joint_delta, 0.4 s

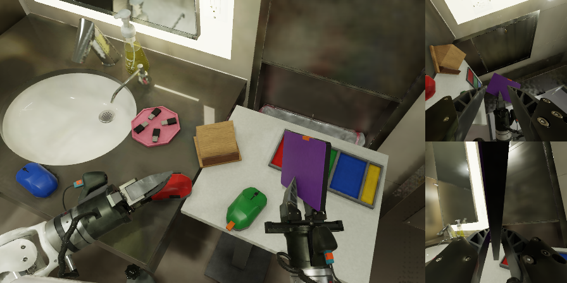R joints -137 -97 99 -134 16 -12 25, 381 -180 161, 95 18 24, 22 -96 -15, 11. L joints 48 3 1 -132 -129 -14 -41, 347 71 171, 62 -78 12, -32 -12 94, 42. Camera 85 -56 705, 56 8 -83, 15 -99 0

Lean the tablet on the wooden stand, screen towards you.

R548491474500304458444489 L500500500500500500500499
